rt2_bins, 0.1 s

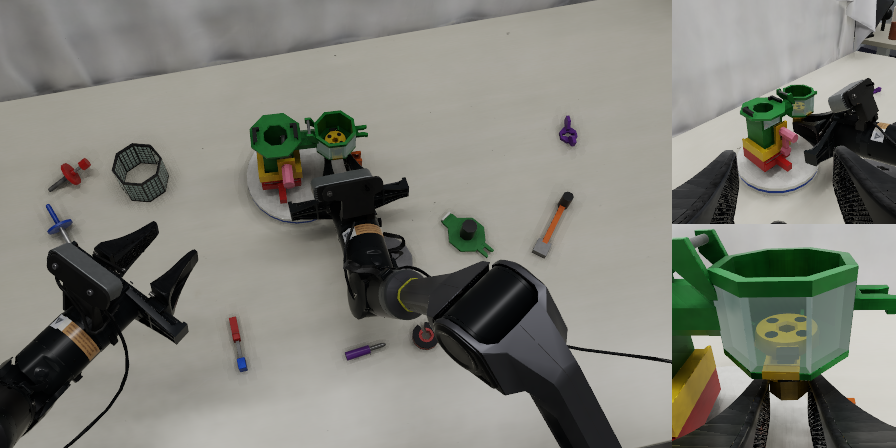R 511 -61 67, 98 9 -18, 10 -100 0, 20. L 343 153 212, 72 -67 -18, -68 -73 1, 52. Camera -6 9 986, 42 -5 -91, -13 -99 0

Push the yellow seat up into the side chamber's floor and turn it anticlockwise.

0 128 128 128 127 128 138 255 128 128 128 128 128 128 122
